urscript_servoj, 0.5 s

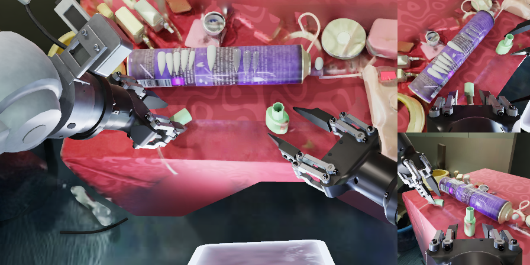R joints -49 67 5 83 14 -16 -33, 577 -35 26, 61 67 -41, 74 -67 0, 48. L joints -19 -49 80 -80 -76 35 8, 587 112 29, 29 -36 -89, -78 -63 0, 43. Camera 299 2 704, 37 10 -93, 4 -99 -10
servoj([-0.8551, 1.1658, 0.0865, 1.4434, 0.2484, -0.2860, -0.5804]) # right
rq_move(120) # right
servoj([-0.3392, -0.8623, 1.3906, -1.3967, -1.3331, 0.6162, 0.1420]) # left
rq_move(134) # left

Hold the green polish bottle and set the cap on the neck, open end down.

servoj([-0.8320, 1.2061, 0.0702, 1.3837, 0.2344, -0.2507, -0.5639]) # right
rq_move(121) # right
servoj([-0.3743, -0.9200, 1.4943, -1.3594, -1.4179, 0.5570, 0.1012]) # left
rq_move(135) # left
